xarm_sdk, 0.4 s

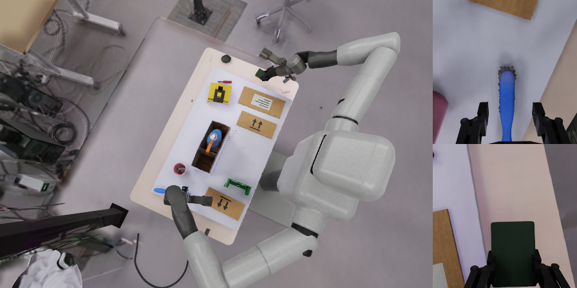R 328 -477 61, 47 -9 -88, -16 -99 1, 35. L 433 289 85, 0 -1 -100, -26 96 -1, 48. Camera 313 192 1240, 8 -17 -98, -91 -42 0
right.set_servo_cartesian([328.3, -477.1, 61.0, 179.3, -28.6, -8.9])
right.set_gripper_position(413)
left.set_servo_cartesian([433.0, 289.2, 84.9, -179.5, -0.4, -164.7])
left.set_gripper_position(565)

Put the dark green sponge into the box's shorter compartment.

right.set_servo_cartesian([378.4, -376.4, 111.1, 180.1, -28.6, 0.4])
right.set_gripper_position(326)
left.set_servo_cartesian([433.1, 289.0, 85.1, -179.5, -0.4, -164.7])
left.set_gripper_position(570)
